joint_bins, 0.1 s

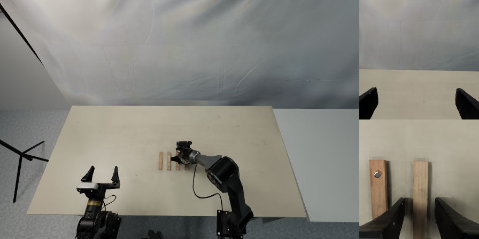R joints 41 115 -64 -18 34 54, 313 -79 14, 23 -3 -97, 0 -100 3, 41. L joints -3 0 0 3 5 -4, 186 290 236, 100 -3 -2, -3 -100 1, 100. Camera -99 -50 1043, 56 1 -83, 0 -100 -1

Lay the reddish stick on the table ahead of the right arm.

130 130 114 137 142 121 107 128 128 128 128 128 128 255
